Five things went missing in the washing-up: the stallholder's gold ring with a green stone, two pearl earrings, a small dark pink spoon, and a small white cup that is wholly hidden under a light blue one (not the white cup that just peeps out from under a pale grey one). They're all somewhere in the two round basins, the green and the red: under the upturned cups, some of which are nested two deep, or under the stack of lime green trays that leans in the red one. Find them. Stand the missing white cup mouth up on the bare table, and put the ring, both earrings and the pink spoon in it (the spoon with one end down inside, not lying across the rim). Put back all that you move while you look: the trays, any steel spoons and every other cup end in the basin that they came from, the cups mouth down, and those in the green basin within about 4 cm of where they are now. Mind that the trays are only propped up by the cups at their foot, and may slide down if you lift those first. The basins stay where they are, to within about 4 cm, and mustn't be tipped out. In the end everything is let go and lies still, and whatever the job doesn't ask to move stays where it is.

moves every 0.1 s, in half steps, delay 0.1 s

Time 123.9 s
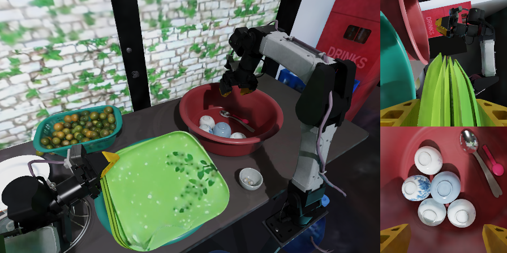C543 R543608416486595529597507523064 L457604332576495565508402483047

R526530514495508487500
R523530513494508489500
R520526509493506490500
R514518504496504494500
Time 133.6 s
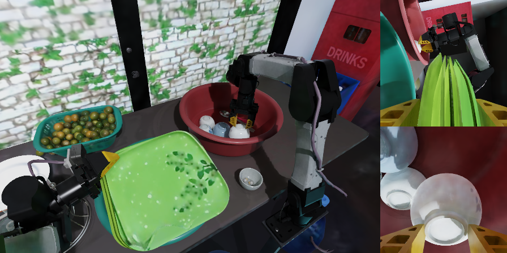C543 R551633397499599485593495463037 L457604333576495565508402483047

R489452508512518508490
R493452510513510506490
R493452510515508507490
R493454510515506507490
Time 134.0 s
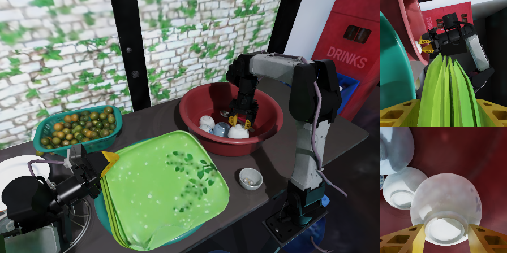C543 R550632396497599484587495451037 L457604333576495565508402483047

R495462506511504505490
R497478505505502503490
R499494502
hold
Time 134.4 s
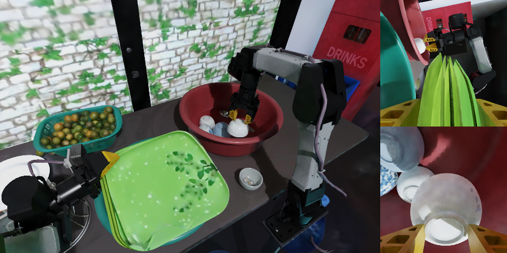C543 R550627397494599490586500449037 L457604333576495565508402483047

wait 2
R507516510503478499490
R511532518508458497490
R519548522509442495490
R526562519508434493490
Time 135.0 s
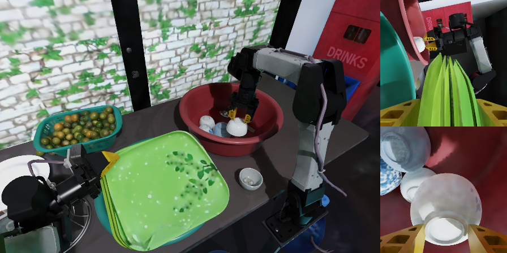C543 R549628399493600493591503458037 L457604333576495565508402483047

R533582515505432489490
R534596516506430487490
R534594507501450487490
R534590498497468488490
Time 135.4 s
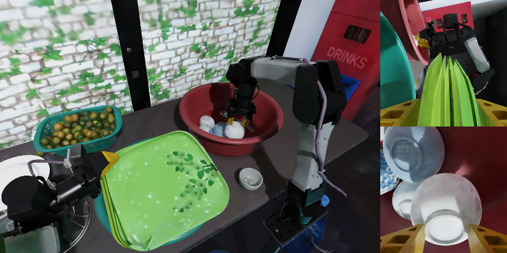C543 R549637403495600500599505489037 L457604333576495565508402483047

R529580494494482489490
R528576491492490489490
R527568490490494489490
R527560490490496489490
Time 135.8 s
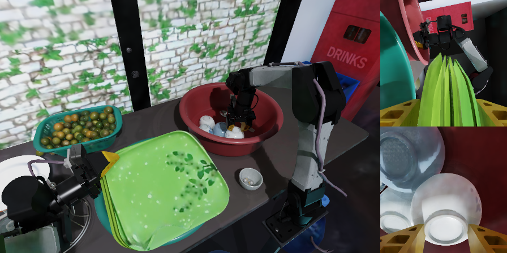C543 R550645404496600502600504499037 L457604333576495565508402483047

R525552489491498491490
R523546489491498491490
R522540490491498491490
R522538490493498492490
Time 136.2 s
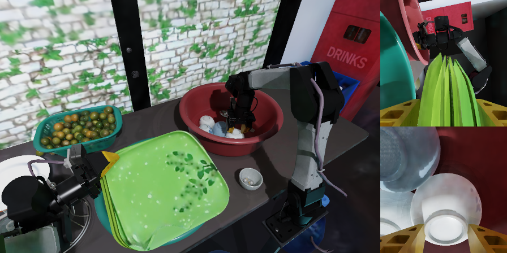C543 R550647404497600501600503500037 L457604333576495565508402483047

R522536490493500492490
R522536490493500492490
R521528492493500492490
R514518498495500496490
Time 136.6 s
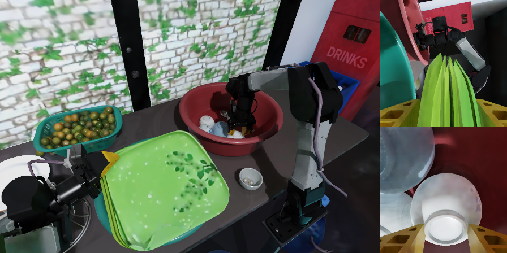C543 R552650403498600499600502500037 L457604333576495565508402483047

R506508501
hold
hold
hold
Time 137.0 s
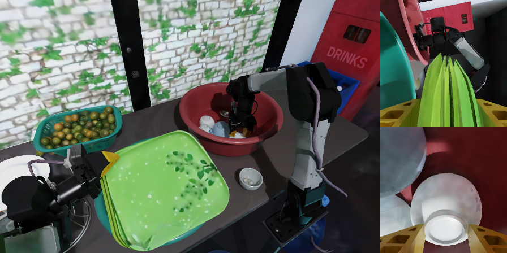C543 R553652403500600498600500500037 L457604333576495565508402483047

R500500500500500500522
R500500500500500500522
R500500500500500500519
hold
hold
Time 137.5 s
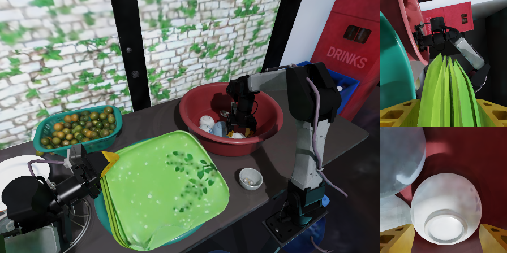C543 R553652403500600498600500500058 L457604333576495565508402483047

hold
R497482507502500501500
R493464515505500503500
R495448515505500503500
R492434518507500503500
R465446508507518503500
R441460499507536503500
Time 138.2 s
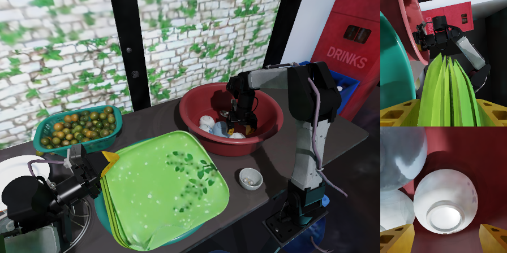C543 R553648403500600496600500499058 L457604333576495565508402483047

R420470487507550503500
R408476479505558503500
R408480479504564502500
R410482480502568501500
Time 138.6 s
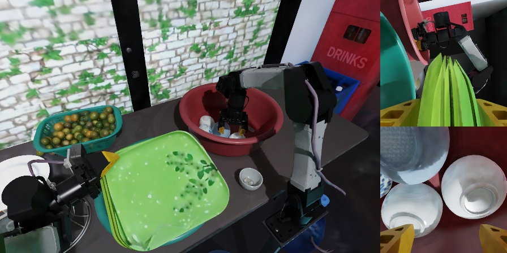C543 R542646400500600498598500480058 L457604333576495565508402483047

R439488489502552501500
R464488497502536501500
R483486503502522501500
R487484505503512504500
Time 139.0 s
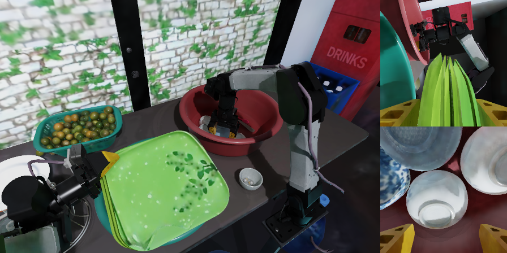C543 R535646398500600497592499460058 L457604333576495565508402483047

R487486505503506504500
R487486505
R488486503
R489492499
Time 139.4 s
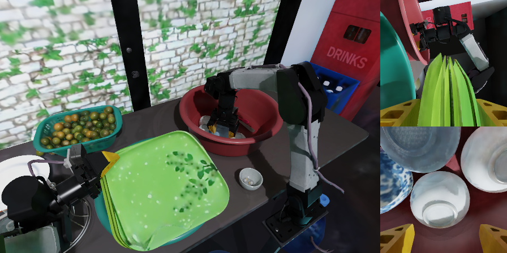C543 R534645399500600498589499455058 L457604333576495565508402483047

R493496497
R496498498
hold
hold
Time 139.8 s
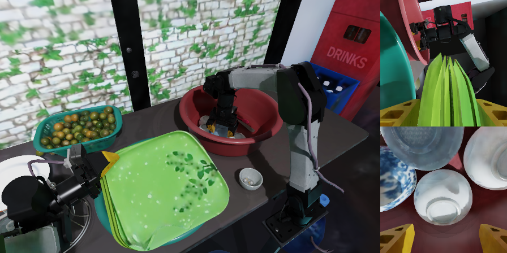C543 R533644398499600499589500455058 L457604333576495565508402483047

hold
R495512496
R492522494
R494532489
R498538486
R504536482494500495500
R507534485494502495500
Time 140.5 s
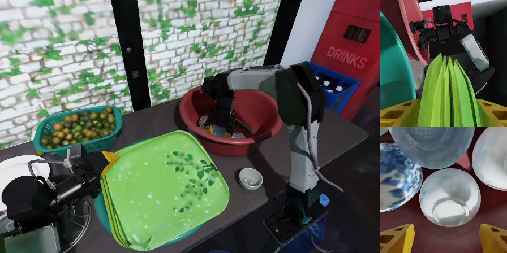C543 R531646398498600500590502456058 L457604333576495565508402483047

R508536488495502496500
R508538488
R510540487495500496500
R511538485495500496500
